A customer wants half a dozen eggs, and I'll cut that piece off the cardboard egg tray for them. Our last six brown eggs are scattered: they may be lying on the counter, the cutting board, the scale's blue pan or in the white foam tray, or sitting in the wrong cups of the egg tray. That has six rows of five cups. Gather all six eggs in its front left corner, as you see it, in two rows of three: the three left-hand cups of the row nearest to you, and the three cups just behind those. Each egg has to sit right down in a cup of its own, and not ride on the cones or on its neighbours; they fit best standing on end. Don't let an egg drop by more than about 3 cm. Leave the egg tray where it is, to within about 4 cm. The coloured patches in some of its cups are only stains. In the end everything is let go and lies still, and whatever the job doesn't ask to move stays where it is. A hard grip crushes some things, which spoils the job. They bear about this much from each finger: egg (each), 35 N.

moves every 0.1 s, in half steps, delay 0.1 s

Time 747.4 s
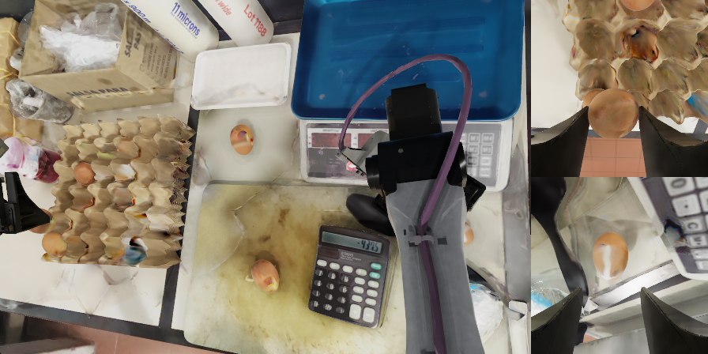C564 R504673271501600501566498576052 L329651279502595532600499495045

L469506509506500503490
L475506507
L480504504
L486508505
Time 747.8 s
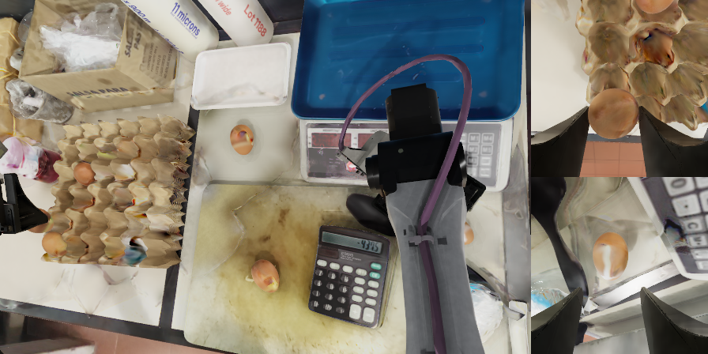C564 R504673271501600501566498576052 L326653279501594533600501494045

L488510505
L490514503
L494520499
L494512499
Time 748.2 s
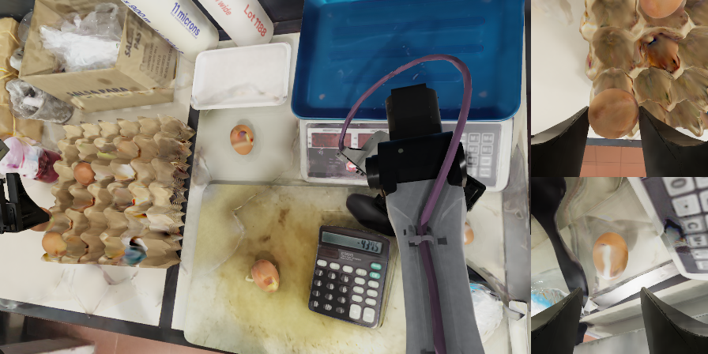C564 R504673271501600501566498576052 L325655280500594534600502494045

L494506499
L494502499
L494502499
L494502499
L496502498
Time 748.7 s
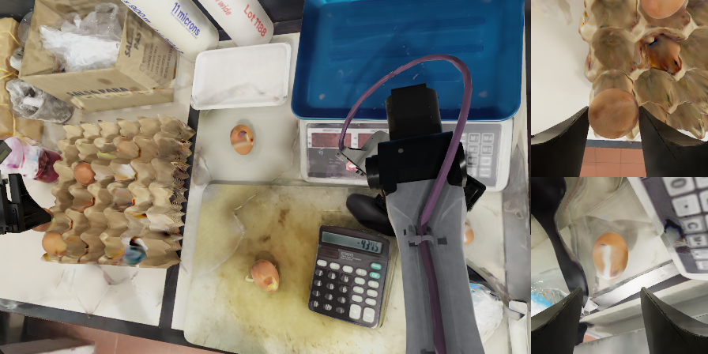C564 R504673271501600501566498576052 L324655280501594535600501494045

hold
hold
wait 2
R500518500 L498520496
R500534502 L495536494
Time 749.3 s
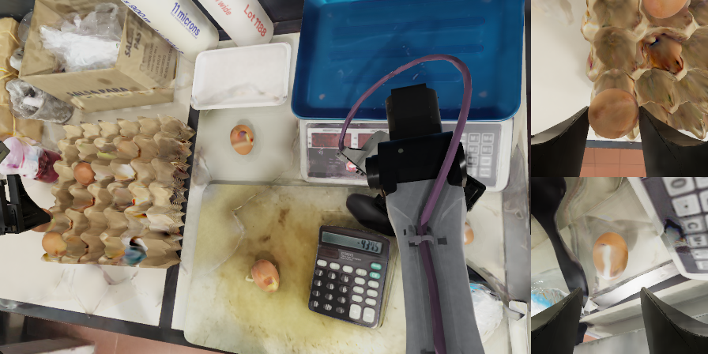C564 R504673272501600501566498575052 L324656280501593536600501495045

R500544500 L495540490498502498490
R501540486492500499500 L497520492
R500538482490500499500 L498514496
R500536484494500499500 L500516498
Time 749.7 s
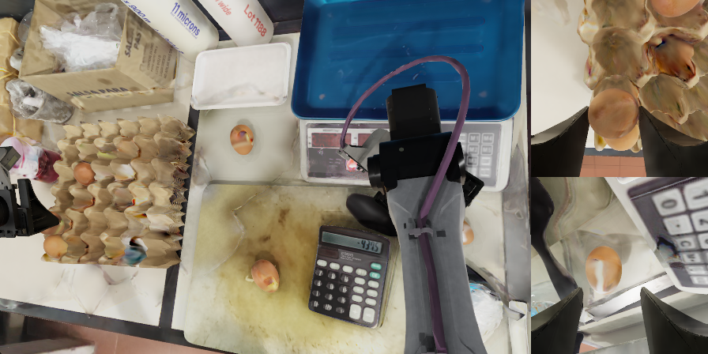C564 R504677274501600503566497575052 L323662279501594535600501494045

R502536484 L502518498
R502536480492500499500 L500516498
R502534482492500499500 L500514498
R502534482494500499500 L500512498
